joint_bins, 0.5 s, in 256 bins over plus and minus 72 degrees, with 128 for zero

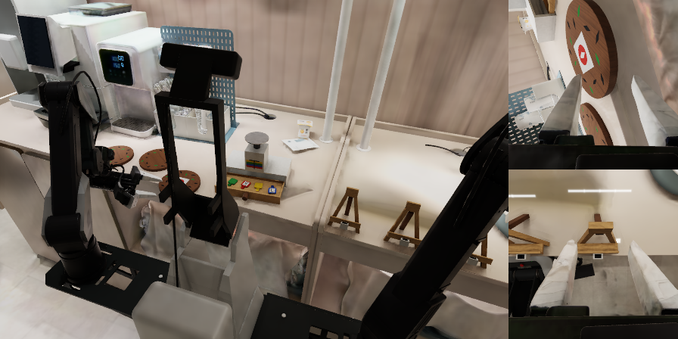R joints -41 110 -77 31 17 -35, 334 -551 152, 45 -3 -89, -6 -100 0, 51. L joints 29 130 -17 -51 -58 149, 305 343 24, 63 -59 -50, -36 35 -87, 54. Camera -317 -201 652, 76 26 -59, 32 -95 0

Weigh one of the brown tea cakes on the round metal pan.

128 128 128 128 128 128 134 117 140 128 101 134 111 64
